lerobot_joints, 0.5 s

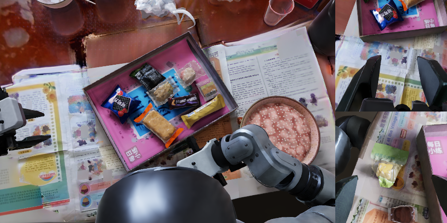R joints -26 -48 32 -47 2 37 74, 114 -24 89, -26 66 -71, 93 37 1, 81. L joints -3 77 25 -3 -26 20 -90, 219 246 154, 18 -65 -74, -96 -28 2, 41. Camera 111 7 713, 21 -1 -98, -6 -100 0
{"right_j1.pos": -25.5, "right_j2.pos": -47.6, "right_j3.pos": 31.6, "right_j4.pos": -47.4, "right_j5.pos": 1.9, "right_j6.pos": 36.8, "right_j7.pos": 73.7, "right_grip.pos": 99, "left_j1.pos": -2.8, "left_j2.pos": 77.5, "left_j3.pos": 24.8, "left_j4.pos": -3.2, "left_j5.pos": -26.5, "left_j6.pos": 20.4, "left_j7.pos": -89.9, "left_grip.pos": 50}

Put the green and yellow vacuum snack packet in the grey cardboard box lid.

{"right_j1.pos": -19.0, "right_j2.pos": -45.6, "right_j3.pos": 42.0, "right_j4.pos": -54.1, "right_j5.pos": -7.2, "right_j6.pos": 47.1, "right_j7.pos": 62.8, "right_grip.pos": 100, "left_j1.pos": -2.8, "left_j2.pos": 77.5, "left_j3.pos": 24.8, "left_j4.pos": -3.2, "left_j5.pos": -26.5, "left_j6.pos": 20.4, "left_j7.pos": -89.9, "left_grip.pos": 50}
